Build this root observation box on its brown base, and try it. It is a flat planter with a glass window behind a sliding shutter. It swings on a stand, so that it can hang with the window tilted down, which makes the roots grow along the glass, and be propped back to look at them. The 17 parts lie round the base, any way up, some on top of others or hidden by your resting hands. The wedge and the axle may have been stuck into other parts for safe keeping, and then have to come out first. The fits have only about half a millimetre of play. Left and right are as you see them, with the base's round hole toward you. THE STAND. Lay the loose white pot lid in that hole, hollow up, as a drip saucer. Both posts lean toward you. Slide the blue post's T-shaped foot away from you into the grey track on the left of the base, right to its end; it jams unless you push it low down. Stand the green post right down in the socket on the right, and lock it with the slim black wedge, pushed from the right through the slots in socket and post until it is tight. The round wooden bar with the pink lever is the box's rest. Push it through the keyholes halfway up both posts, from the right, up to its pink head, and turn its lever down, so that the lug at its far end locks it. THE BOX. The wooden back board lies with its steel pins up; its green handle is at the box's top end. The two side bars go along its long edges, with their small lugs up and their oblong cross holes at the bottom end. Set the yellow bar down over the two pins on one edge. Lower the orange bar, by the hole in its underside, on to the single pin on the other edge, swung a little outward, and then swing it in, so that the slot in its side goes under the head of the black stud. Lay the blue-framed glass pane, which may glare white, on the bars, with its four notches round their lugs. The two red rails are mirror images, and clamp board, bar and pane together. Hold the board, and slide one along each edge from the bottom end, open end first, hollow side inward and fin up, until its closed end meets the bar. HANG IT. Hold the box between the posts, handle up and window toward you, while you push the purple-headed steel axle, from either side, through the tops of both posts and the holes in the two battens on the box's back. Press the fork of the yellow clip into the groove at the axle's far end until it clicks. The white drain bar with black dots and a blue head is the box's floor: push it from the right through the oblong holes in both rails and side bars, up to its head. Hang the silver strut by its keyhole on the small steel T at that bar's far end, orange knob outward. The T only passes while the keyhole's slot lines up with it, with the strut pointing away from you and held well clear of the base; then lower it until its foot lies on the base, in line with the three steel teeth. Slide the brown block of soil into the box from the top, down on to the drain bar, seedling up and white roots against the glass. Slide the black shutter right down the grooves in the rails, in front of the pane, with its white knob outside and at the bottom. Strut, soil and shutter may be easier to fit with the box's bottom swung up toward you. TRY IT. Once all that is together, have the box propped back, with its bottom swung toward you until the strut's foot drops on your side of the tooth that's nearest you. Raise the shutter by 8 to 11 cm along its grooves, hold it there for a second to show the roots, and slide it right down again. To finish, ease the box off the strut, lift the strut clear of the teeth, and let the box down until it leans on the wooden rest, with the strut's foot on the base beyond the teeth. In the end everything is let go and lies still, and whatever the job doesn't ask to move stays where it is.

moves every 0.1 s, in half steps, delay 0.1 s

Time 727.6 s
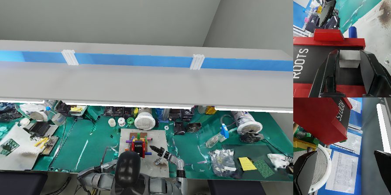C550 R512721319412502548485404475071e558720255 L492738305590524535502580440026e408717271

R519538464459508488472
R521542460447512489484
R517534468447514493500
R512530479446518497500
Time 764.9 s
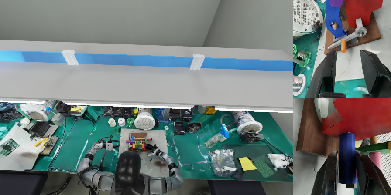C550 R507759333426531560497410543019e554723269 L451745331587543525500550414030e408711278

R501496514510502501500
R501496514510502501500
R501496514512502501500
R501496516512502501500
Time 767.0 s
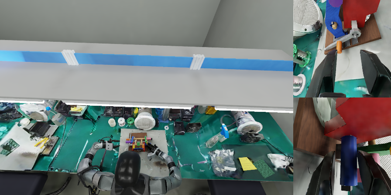C550 R506759335425526561496406535031e552724271 L451745331587543525500550414030e408711278

R507494507
R509496507
R509496509
R507496509
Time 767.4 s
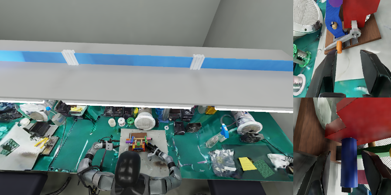C550 R506759335424525560496406535037e553724270 L451745331587543525500550414030e408711278

R507496509
R509496509
R507496509
R507496509
R507496509
R507496509
R509496509
R507496509
R516490503
R524486496
R529480491
R532474493504506502500
R532472493504506502500
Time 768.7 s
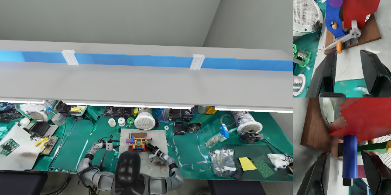C550 R508759332424527560495406535038e555723268 L451745331587543525500550414030e408711278

R530470495504506504500
R528470498504506504500
R530468499504506504500
R532468499504506504500
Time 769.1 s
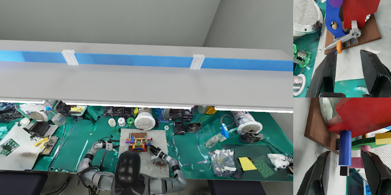C550 R512756329424527560494406535038e558720265 L451745331587543525500550414030e408711278

R532468499504506504500
R526472500502506504500
R526470502504506504500
R528466504504506504500
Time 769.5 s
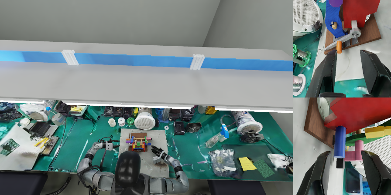C550 R516752326424527560495406535038e560716263 L451745331587543525500550414030e408711278

R530464503504506502500
R531462505504506502500
R531464505504506504500
R530464503502506504500
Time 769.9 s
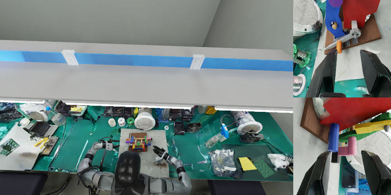C550 R520748325424527559495406535038e562713261 L451745331587543525500550414030e408711278

R528468504504508504500
R521476508504508502500
R513482513504506502500
R513486515504506502500
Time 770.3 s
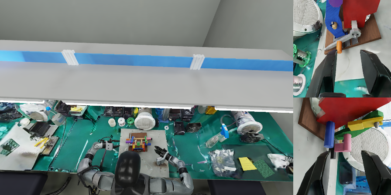C550 R522745324424526560495406535038e564710260 L451745331587543525500550414030e408711278

R513488513504506502500
R515490513504508500500
R513490513504508500500
R513490515504508500500
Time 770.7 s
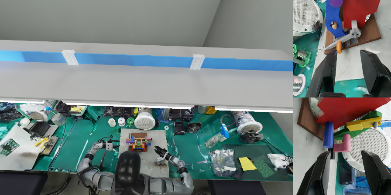C550 R522745324424526559496406535038e564710260 L451745331587543525500550414030e408711278

R513490515504508502500
R513490513504506502500
R513490513504506502500
R513490513504506502500
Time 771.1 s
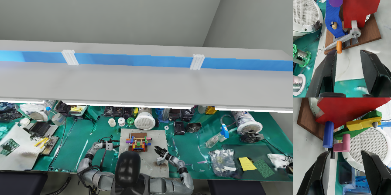C550 R522745324424526560496406535038e564710260 L451745331587543525500550414030e408711278

R513492513504508500500
R511492513504508500500
R511492513504506500500
R513490515504506500500
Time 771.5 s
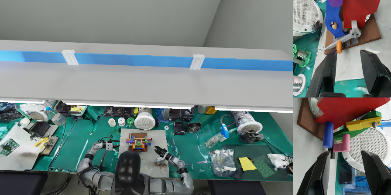C550 R522745324424526560496406535038e564710260 L451745331587543525500550414030e408711278

R513492513504506500500
R513492513504506500500
R513492513504508500500
R513492513504508500500
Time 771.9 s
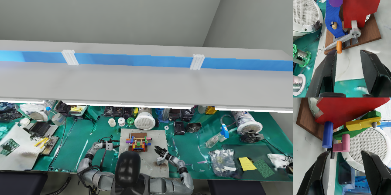C550 R522745324424526560496406535038e564710260 L451745331587543525500550414030e408711278

R513492513504506500500
R513492513504506502500
R513492513502506500500
R511492511502506500500
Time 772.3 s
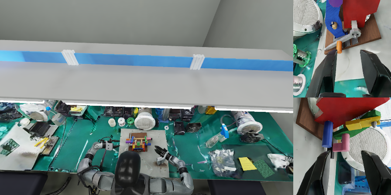C550 R522744324424526560496406535038e564710260 L451745331587543525500550414030e408711278

R511492511504506500500
R511490513504508502500
R513492513504508502500
R513492513504506500500
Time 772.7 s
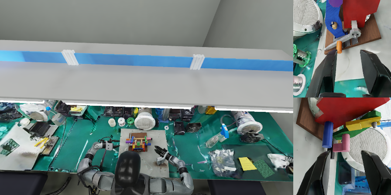C550 R522744324424526560496406535038e564710260 L451745331587543525500550414030e408711278

R513492513504506500500
R513492513504506500500
R511492513504506500500
R513492513504506500500
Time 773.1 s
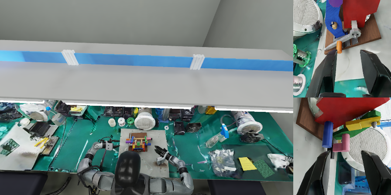C550 R522744324424526560496406535038e564710260 L451745331587543525500550414030e408711278

R511492513504506500500
R511492513504506500500
R511492513504506500500
R511492513504508500500
R511492513504506500500
R513492513504506500500
R513492513504506502500
